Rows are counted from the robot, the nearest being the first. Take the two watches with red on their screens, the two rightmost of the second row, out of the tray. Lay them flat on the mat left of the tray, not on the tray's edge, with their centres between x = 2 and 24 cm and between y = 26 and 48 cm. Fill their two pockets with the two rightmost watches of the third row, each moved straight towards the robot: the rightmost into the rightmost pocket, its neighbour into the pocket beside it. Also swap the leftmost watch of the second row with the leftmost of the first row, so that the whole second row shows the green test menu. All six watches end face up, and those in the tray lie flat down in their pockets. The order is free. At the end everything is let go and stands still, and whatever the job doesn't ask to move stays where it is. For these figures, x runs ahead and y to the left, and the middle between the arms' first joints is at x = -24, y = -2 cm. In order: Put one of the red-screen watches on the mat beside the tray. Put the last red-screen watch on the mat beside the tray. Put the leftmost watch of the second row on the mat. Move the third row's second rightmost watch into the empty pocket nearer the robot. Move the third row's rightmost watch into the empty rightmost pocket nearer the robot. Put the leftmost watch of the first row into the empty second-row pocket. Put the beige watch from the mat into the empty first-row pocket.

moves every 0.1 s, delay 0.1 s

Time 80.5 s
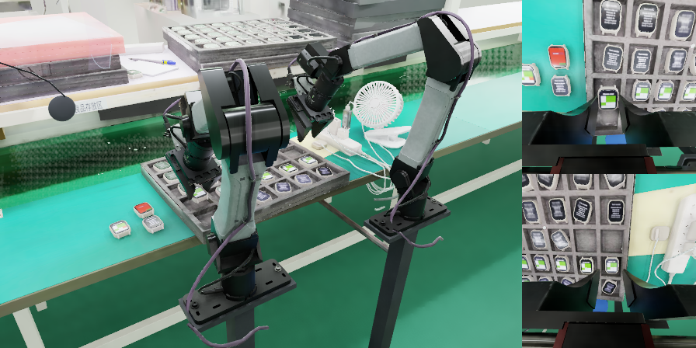C530 R529621511465584541578502562047 L461631454467581549578494562039

L495494510501503500490
L495494509
L495491510502503500490
L495488510503503501490
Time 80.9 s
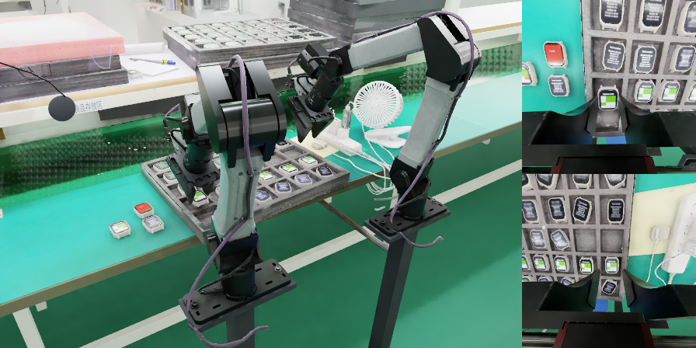C530 R529621511465584541578502562047 L461634454468583546578495562039

L495487510503503501490
L495487511504503501490
L495487511504503501490
L496489509503502501490
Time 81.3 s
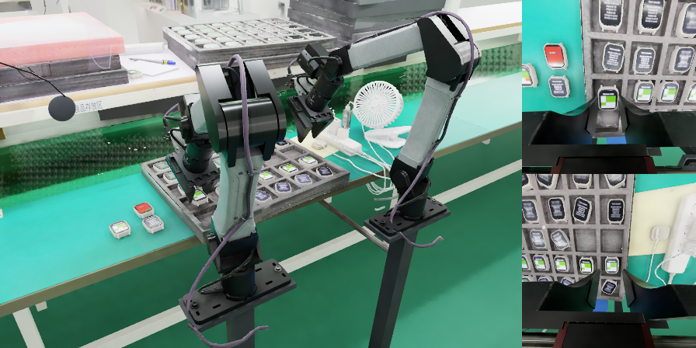C530 R529621511465584541578502562047 L460633455468582547578495562039

L498494505
L500498501
hold
hold
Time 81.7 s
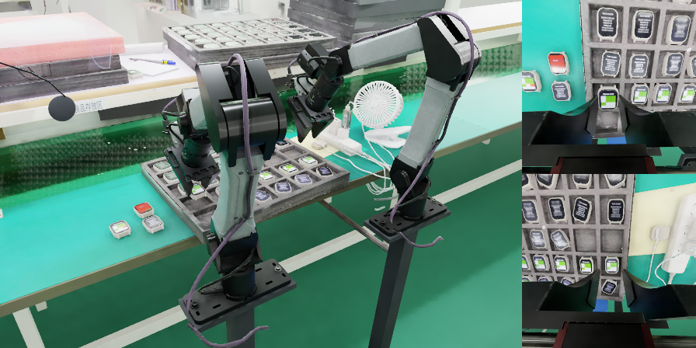C530 R529621511465584541578502562047 L460630457469581550580494560039

L498506498497500499490
L497511497495500498490
L498515496494500497490
L501516495494500497490
